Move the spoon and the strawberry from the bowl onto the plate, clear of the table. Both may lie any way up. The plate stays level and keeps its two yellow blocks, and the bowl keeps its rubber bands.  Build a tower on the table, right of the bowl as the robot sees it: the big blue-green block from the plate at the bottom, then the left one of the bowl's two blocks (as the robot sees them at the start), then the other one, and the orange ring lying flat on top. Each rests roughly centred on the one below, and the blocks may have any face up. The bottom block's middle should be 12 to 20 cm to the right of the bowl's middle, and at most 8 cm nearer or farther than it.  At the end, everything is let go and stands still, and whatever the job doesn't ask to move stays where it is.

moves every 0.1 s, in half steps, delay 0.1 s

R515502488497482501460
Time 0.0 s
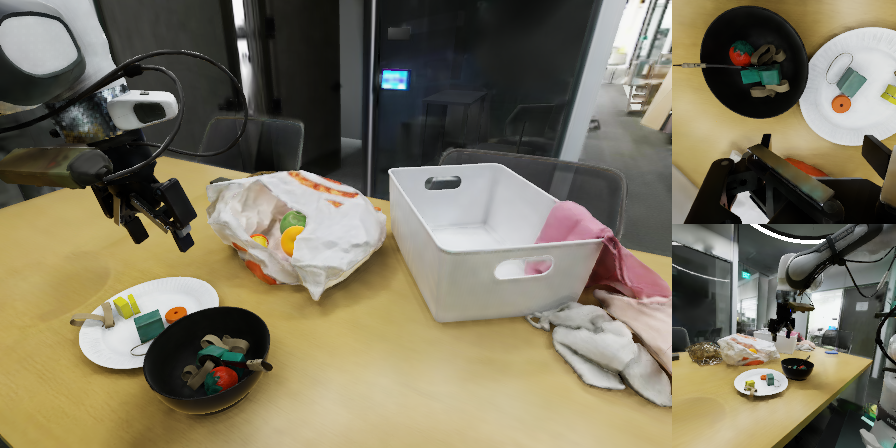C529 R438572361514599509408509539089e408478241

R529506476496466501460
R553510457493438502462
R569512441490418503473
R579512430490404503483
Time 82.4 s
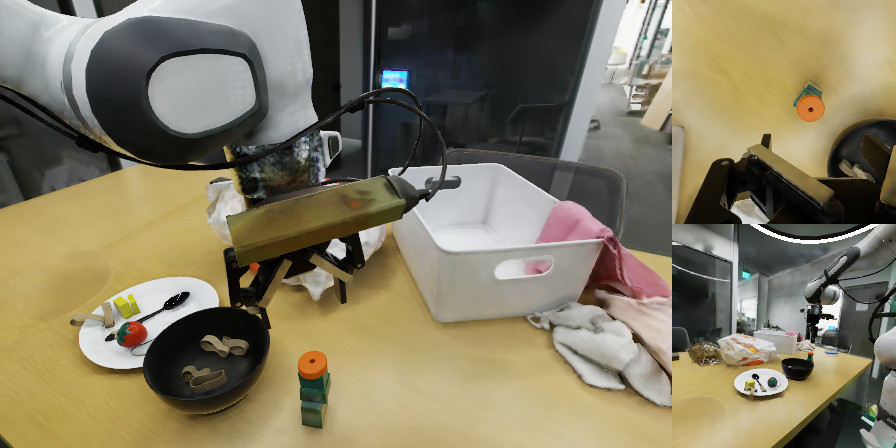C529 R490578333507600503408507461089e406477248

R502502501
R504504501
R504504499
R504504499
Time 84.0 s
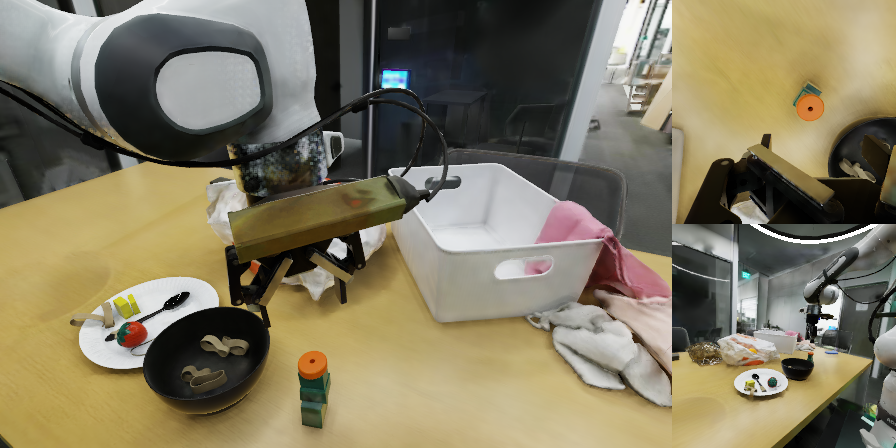C529 R490578333506600502407506463089e407477249

hold
hold
hold
hold
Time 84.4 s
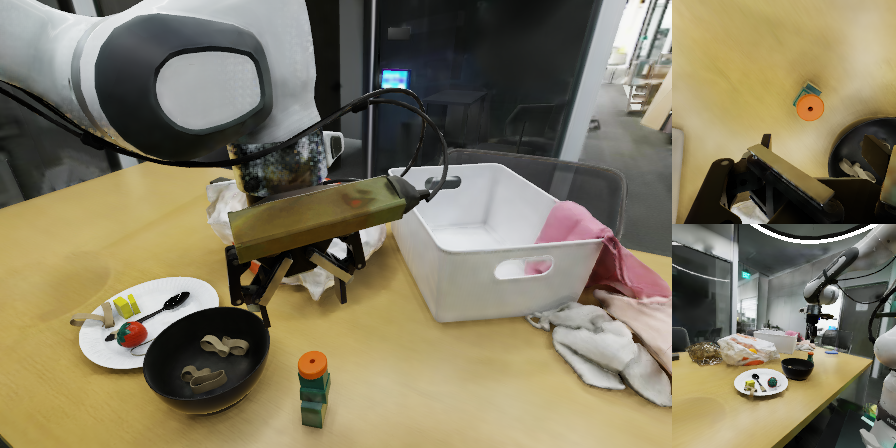C529 R490578333506600502407506463089e407477249

done
